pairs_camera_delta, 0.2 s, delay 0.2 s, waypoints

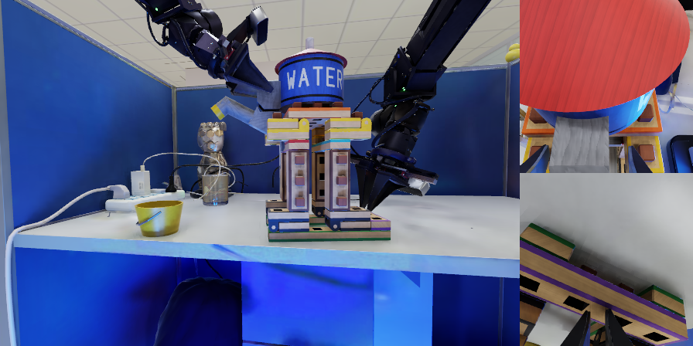R 195 57 436, -41 91 3, 46 24 -85, 9. L 11 -146 424, 84 55 3, 0 4 -100, 49. Camera 124, -1 -100 -4

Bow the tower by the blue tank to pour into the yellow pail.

R: rotation rx=+0.2 ry=-0.5 rz=-0.1 grip=-1 | L: position x=+1 y=+7 z=+3 rotation rx=-0.4 ry=-0.8 rz=+0.8 grip=-33
